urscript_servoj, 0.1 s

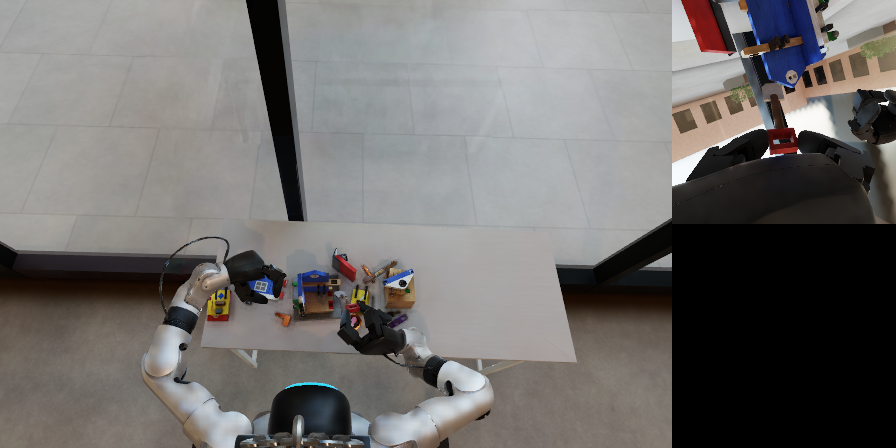R joints -51 -71 96 -12 -68 51 -77, 270 -81 215, 84 53 -15, -47 83 31, 26, tips -20 71 129, -21 102 123, -51 43 53. L joints -68 63 -69 27 -38 -39 -34, 292 103 236, -52 -48 -70, 47 -85 23, 17, tips 19 69 125, 14 88 123, 47 33 51. Camera 31 -30 1110, 45 -1 -89, 0 -100 2
servoj([-0.8853, -1.2341, 1.6684, -0.2051, -1.1898, 0.8844, -1.3390]) # right
rq_move(189) # right
set_thumb([-0.020, 0.071, 0.129]) # right
set_index([-0.021, 0.102, 0.123]) # right
set_middle([-0.051, 0.043, 0.053]) # right
servoj([-1.1862, 1.1014, -1.1980, 0.4718, -0.6702, -0.6798, -0.5962]) # left
rq_move(210) # left
set_thumb([0.019, 0.069, 0.125]) # left
set_index([0.014, 0.088, 0.123]) # left
set_middle([0.047, 0.033, 0.051]) # left

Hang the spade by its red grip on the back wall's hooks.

servoj([-0.9209, -1.3381, 1.6434, -0.3032, -1.1801, 0.6759, -1.1760]) # right
rq_move(255) # right
set_index([-0.021, 0.103, 0.123]) # right
servoj([-1.0482, 1.2509, -1.1631, 0.2650, -0.6985, -0.7093, -0.3484]) # left
rq_move(194) # left
set_index([0.014, 0.087, 0.122]) # left
